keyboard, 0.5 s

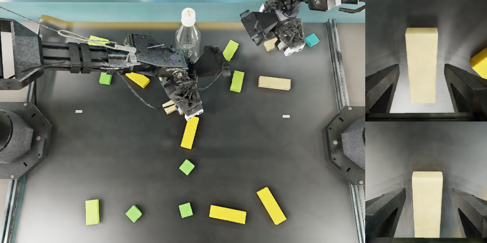R 254 686 428, 0 100 -1, -39 1 92, 44. L -13 685 252, 1 100 0, 49 0 -87, 44. Camera 704, -1 96 27, 100 1 0

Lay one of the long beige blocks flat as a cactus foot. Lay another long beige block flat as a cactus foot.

R> d1 f1 x19 L> x20
